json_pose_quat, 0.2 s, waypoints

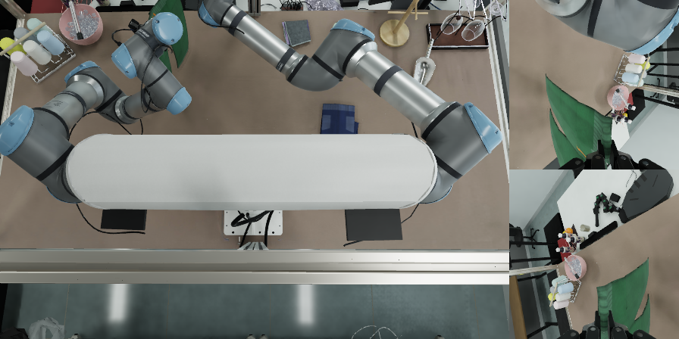R 704 274 538, 19 58 -79, -30 -73 -61, 12. L 502 352 541, 42 48 -77, 30 73 61, 12. Camera -143 -22 1530, 20 1 -98, 0 -100 -1
{"right": {"position": [0.704, 0.274, 0.538], "rotation": [0.322, -0.930, 0.175, -0.040], "gripper": 0.012}, "left": {"position": [0.502, 0.352, 0.541], "rotation": [0.158, 0.213, 0.917, 0.299], "gripper": 0.012}}

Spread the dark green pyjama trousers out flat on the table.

{"right": {"position": [0.710, 0.284, 0.566], "rotation": [0.335, -0.924, 0.177, -0.044], "gripper": 0.000}, "left": {"position": [0.510, 0.362, 0.567], "rotation": [0.162, 0.217, 0.911, 0.310], "gripper": 0.000}}
